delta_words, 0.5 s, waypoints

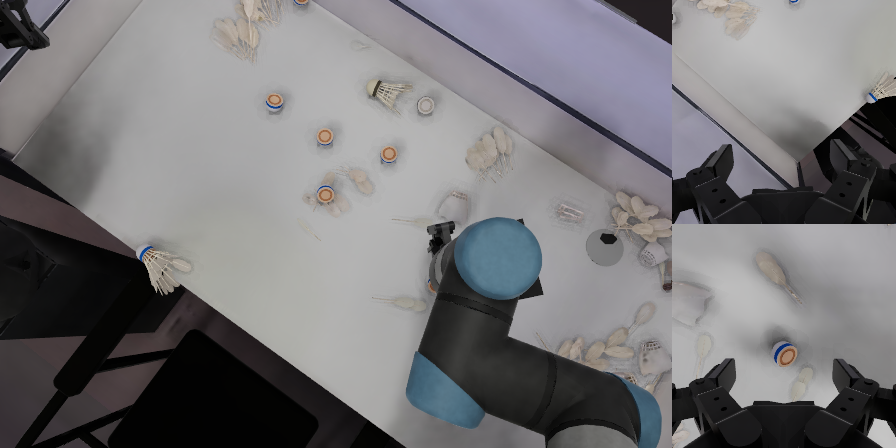R 151 807 59, 0 100 -1, 21 -1 -98, 85. L -324 560 338, -2 100 0, 21 0 -98, 85. Camera 865, 0 99 17, 100 0 0

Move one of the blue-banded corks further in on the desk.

R right 1 down 30 tipaway 0 close 31 L right 0
